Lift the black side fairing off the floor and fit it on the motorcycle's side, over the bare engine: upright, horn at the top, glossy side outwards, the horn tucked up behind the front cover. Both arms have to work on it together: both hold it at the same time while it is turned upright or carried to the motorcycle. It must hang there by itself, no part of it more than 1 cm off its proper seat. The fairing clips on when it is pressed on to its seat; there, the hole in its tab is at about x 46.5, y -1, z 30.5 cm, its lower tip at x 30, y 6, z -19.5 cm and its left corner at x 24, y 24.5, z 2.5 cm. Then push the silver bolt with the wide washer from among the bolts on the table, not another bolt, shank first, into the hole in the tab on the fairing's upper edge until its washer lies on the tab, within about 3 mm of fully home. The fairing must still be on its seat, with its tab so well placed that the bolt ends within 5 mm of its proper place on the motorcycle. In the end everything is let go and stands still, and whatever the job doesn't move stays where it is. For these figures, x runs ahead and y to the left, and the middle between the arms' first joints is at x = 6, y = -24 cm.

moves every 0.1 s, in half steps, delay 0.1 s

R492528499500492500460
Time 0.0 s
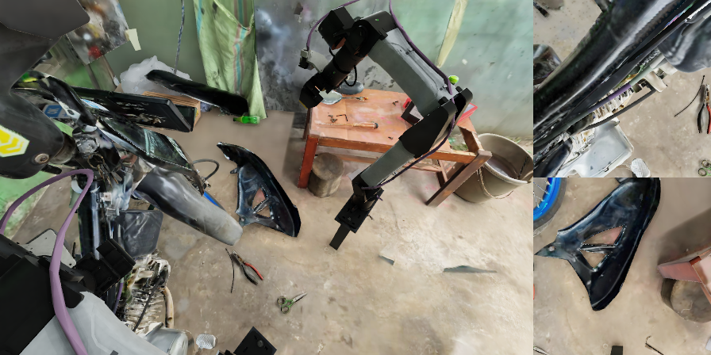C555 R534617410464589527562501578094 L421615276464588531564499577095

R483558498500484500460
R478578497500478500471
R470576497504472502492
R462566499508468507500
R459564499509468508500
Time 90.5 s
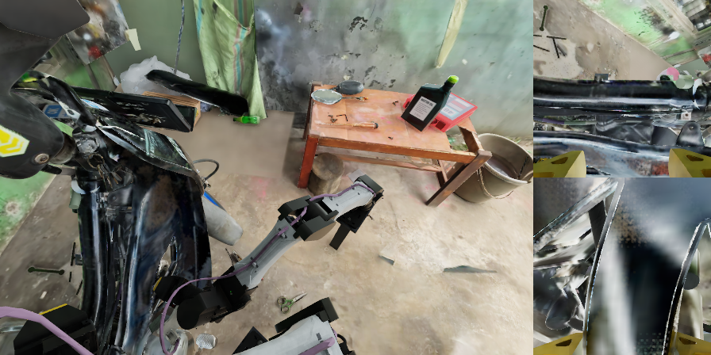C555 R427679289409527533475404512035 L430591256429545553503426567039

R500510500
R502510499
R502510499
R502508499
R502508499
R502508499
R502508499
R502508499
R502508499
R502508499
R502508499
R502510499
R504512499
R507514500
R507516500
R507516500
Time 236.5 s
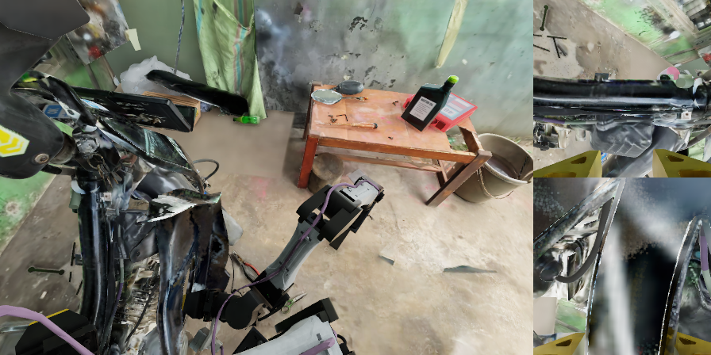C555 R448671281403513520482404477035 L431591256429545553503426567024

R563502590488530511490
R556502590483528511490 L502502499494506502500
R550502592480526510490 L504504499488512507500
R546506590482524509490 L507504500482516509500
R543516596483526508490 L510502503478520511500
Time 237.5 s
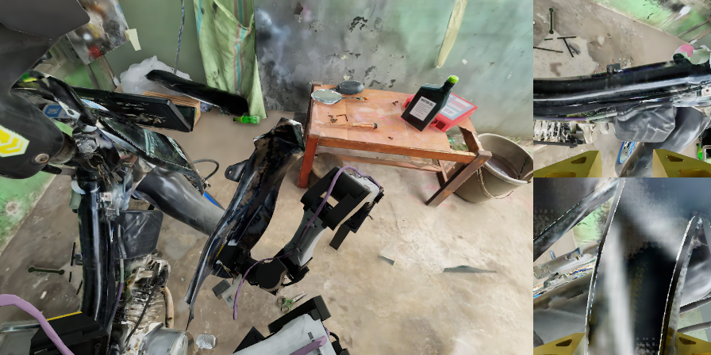C555 R464672311411507546494400504035 L432593256433550555518439577024

R555568582491504472490 L517514509476522511500
R555586579492500463490 L518518511474524512500
R556598573495498461490 L518520511474522509500
R557608575496494455490 L521528511473522511500
R558612576495492451490 L522534513470524510500
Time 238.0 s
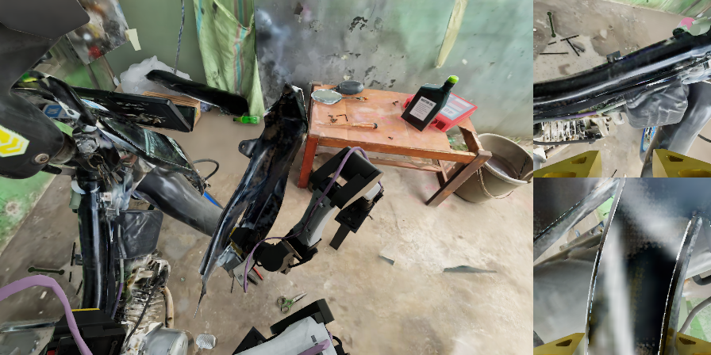C555 R472676323413519545489403519035 L434595258436552557533452581024

R551598567499494456490 L519532508475518507500
R552598568498494454490 L517532509472518509500
R555602569494492452490 L517536509470520510500
R553592560499492456490 L512530506474516509500
R556596568498494454490 L510530503474516512500
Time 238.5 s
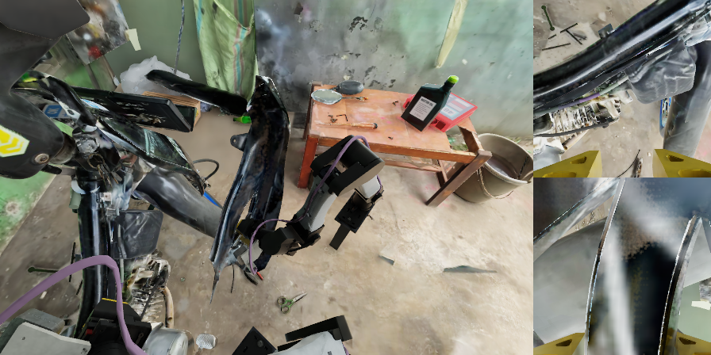C555 R476687333415538537472408529035 L439601262442558558547466581024

R561598567495492454490 L509534506471518515500
R560588560499492458490 L509530506474516512500
R567592565497492457490 L509530506472514513500
R570594565495492456490 L505532504471514515500
R566586558495492461490 L504532505475512514500
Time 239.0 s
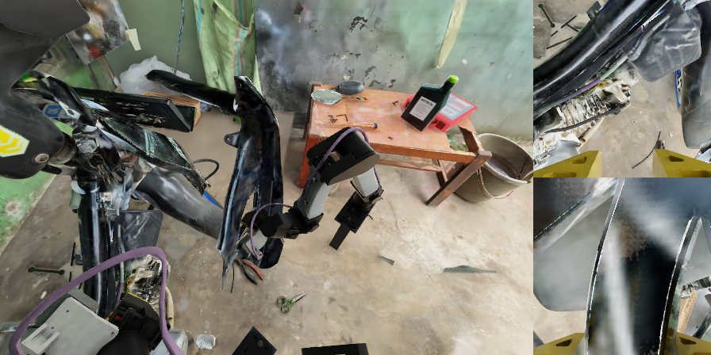C555 R481697342421554530457417535035 L443607264446562557559480578024

R570586562493490460490 L502532503475510514500
R572588561493488460490 L500532503474510515500
R571584554494486462490 L501530504475508514500
R576592557492488463490 L501536504476502505500
R581600554491488464490 L501544504479496499500
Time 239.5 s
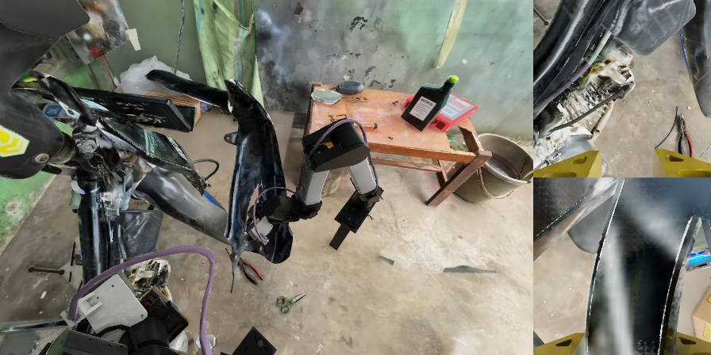C555 R486705353428566521446428543035 L447614268451568555572496569024

R583604550491486464490 L501546504482494493500
R590606552489488463490 L502558506483490491500
R590600549488486464490 L506564511483490491500
R588594546485486467490 L509572518483492491500
R578576526489486473490 L508574517484488492500
